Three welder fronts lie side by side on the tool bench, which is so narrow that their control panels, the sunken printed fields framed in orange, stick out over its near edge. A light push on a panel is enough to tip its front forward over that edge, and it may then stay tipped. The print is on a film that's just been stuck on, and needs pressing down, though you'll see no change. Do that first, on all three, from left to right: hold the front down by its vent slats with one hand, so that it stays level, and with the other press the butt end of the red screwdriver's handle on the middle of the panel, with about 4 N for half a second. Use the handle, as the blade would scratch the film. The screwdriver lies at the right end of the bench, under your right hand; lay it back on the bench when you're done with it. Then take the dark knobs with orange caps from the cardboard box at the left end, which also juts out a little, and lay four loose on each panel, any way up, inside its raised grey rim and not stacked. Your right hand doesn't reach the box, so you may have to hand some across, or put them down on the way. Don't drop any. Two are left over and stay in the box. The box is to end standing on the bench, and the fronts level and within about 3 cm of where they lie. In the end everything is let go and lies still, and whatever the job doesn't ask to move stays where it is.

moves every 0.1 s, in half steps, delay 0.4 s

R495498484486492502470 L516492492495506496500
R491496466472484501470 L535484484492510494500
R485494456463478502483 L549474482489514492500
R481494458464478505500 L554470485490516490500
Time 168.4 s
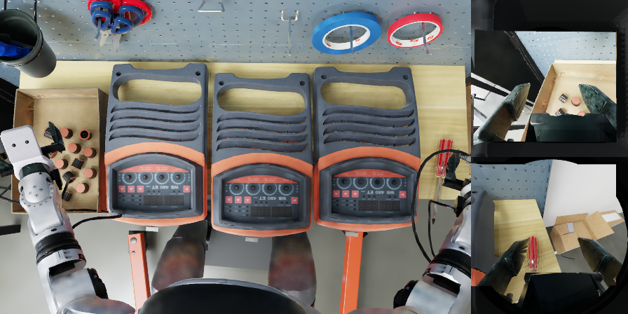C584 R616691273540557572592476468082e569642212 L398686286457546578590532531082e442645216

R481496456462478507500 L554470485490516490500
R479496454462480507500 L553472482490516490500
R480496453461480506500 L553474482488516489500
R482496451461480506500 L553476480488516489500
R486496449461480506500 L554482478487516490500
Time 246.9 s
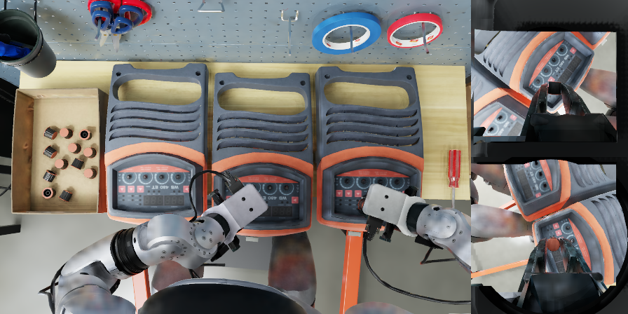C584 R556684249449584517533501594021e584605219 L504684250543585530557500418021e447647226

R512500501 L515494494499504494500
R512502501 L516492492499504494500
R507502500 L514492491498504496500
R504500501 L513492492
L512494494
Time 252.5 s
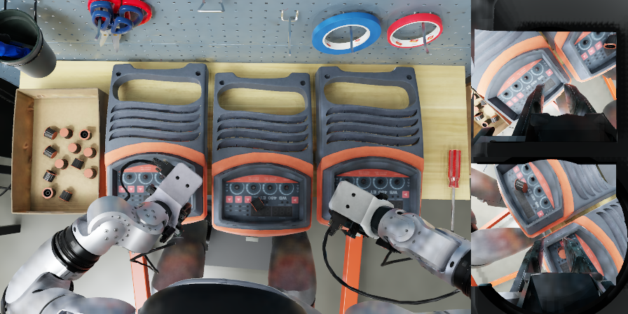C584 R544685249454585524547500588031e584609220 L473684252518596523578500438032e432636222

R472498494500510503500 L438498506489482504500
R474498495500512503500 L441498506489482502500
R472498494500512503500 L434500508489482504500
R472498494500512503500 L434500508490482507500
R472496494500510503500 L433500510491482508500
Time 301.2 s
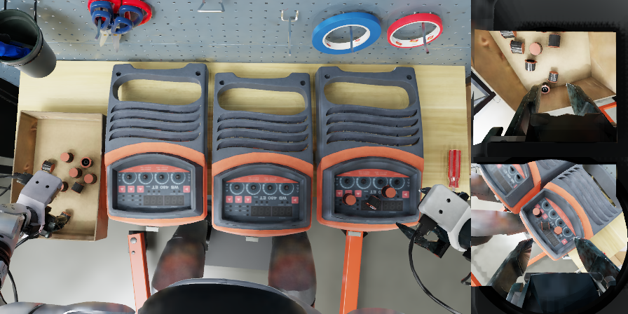C584 R575676248457584532560501580069e583597216 L408700243502600501592499460042e422619219

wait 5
L500520497496498502500
L501542496490498503500
L497546490488500506500
L486538482487500508500
L485526484490500507500
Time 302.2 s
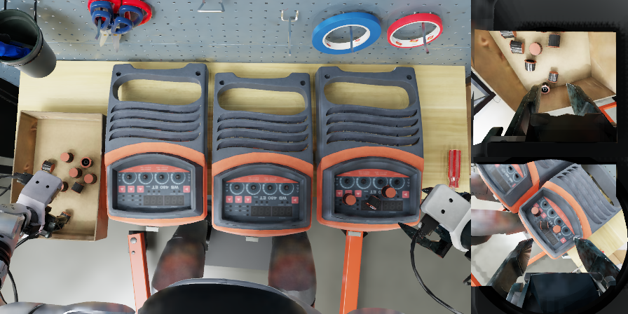C584 R576676248457585532561501580069e583597216 L408701243502600501592498460042e423621220

L488522489492500507500
L492516491494500505500
L493512492
L495506494
L495502496
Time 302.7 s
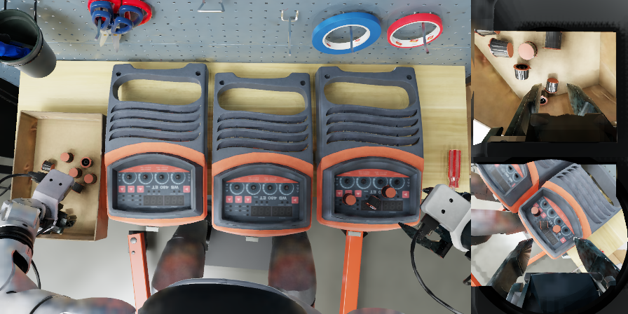C584 R576676248457585532561501580069e583597216 L409709243500600495592498461042e426628223

L498500499499502502495
L500500497500502500495
L500500497500502500493
L498500499500500500493
L498500499499500502493
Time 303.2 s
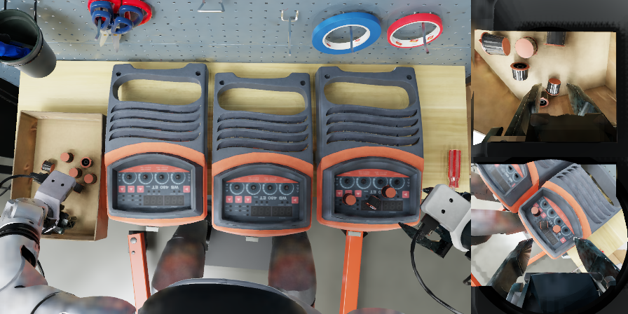C584 R576676248457585532561501580069e583597216 L408711242499600493592499461040e428631225

L498500499499500502493
L498500499499500502493
L500500497498500499493
L500500497498500499493
L500500497499500502493
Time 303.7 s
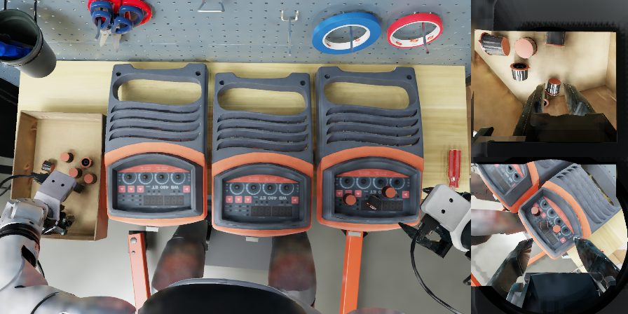C584 R576676248457585532561501580069e583597216 L408711242499600493592499461028e428631225

L500500500500502500493
L500500500500500500495
L500500497499500502495
L498490499499500502506
L500480503
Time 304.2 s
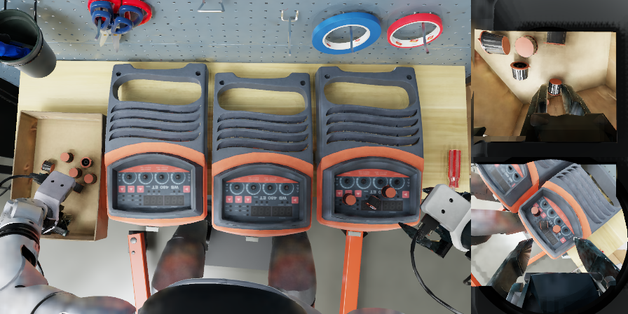C584 R576676248457585532561501580069e583597216 L408711242499600493592498461022e428630225

L501464506
L501456508
L504442508502502497500
L507436510505506494500
L510430513506510492500
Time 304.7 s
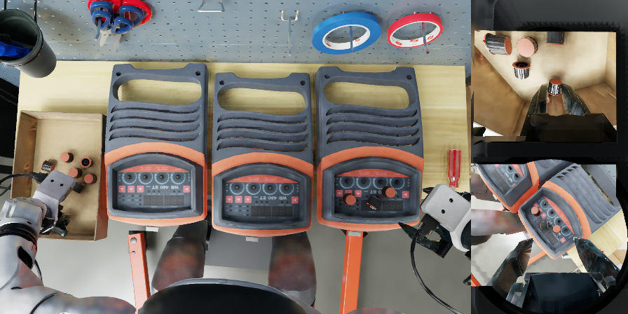C584 R576676248457585532561501580069e583597216 L407708242498600492591499460022e426627224

L515430516509510492500
L521430516509512492500
L527432520509512492500
L556450522510512490500
L578466519510512490500
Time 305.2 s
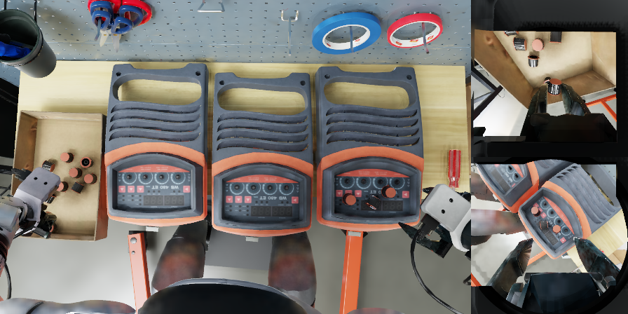C584 R576676248457585532561501580069e583597216 L406696242498600493590498456022e422616222

L579482512508510489500
L579490512509510492500
L583494510508510493500
L581496506505508494500
L579496502504508495500
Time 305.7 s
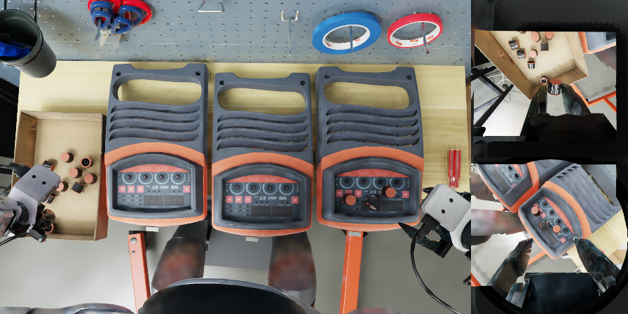C584 R576676248457585532561501580069e583597216 L414684244502600498585497447022e420602222

L583498502504510495500
L580498497504510495500
L578496496504510495500
L581496496502510497500e501556496
L578496499502510497500e503560500
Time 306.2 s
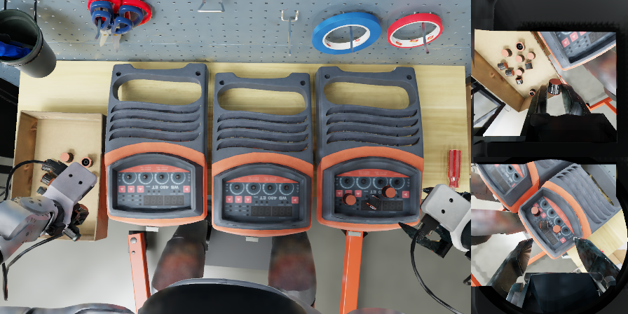C584 R576676248457585532561501580069e583597216 L430683247506600503581497442022e421602222

L575496494502512497500
L575494494503514500500
L577496488500512497500
L575496486500514497500
L575498486500514497500
